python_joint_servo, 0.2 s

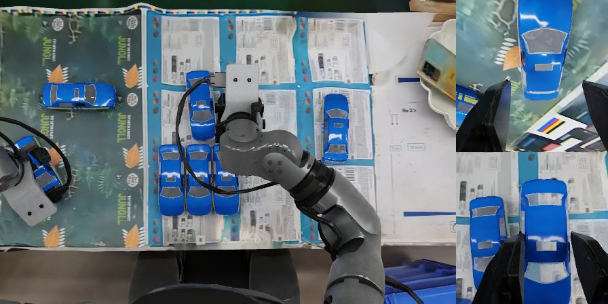R joints -51 -21 40 1 93 37 -76, 346 -41 87, 63 -1 -78, 1 -100 2, 37. L joints -77 96 -97 1 32 -34 -38, 225 310 66, 13 9 -99, -55 84 1, 59. Camera 150 3 865, 13 -3 -99, 1 -100 3
right.servo_j([-0.893, -0.366, 0.698, 0.022, 1.631, 0.648, -1.319])
right.gripper.move(0.037)
left.servo_j([-1.349, 1.667, -1.701, 0.025, 0.558, -0.591, -0.657])
left.gripper.move(0.059)

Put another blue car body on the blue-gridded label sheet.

right.servo_j([-0.865, -0.424, 0.678, -0.013, 1.654, 0.670, -1.286])
right.gripper.move(0.031)
left.servo_j([-1.335, 1.648, -1.708, 0.040, 0.569, -0.572, -0.639])
left.gripper.move(0.060)
